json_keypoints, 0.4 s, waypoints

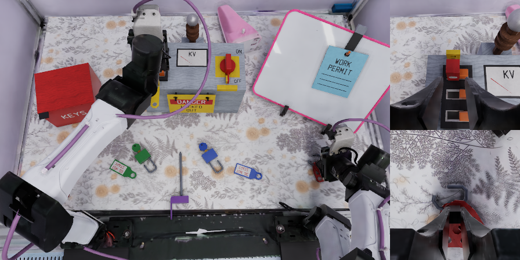R 189 -366 28, 63 12 -77, 20 -98 1, 14. L 455 117 261, 93 -3 -36, -4 -100 0, 25. Camera 22 27 893, 31 -1 -95, -3 -100 0
{"right": {"points": [113.8, -381.0, 119.8, 186.1, -349.9, 27.6, 192.8, -382.8, 27.9]}, "left": {"points": [343.0, 121.3, 304.0, 454.0, 94.6, 260.6, 455.6, 140.0, 260.6]}}

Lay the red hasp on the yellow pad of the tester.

{"right": {"points": [122.6, -378.3, 176.9, 193.4, -352.6, 82.9, 197.5, -373.2, 82.6]}, "left": {"points": [342.9, 121.3, 303.9, 454.0, 94.6, 260.7, 455.6, 139.9, 260.7]}}
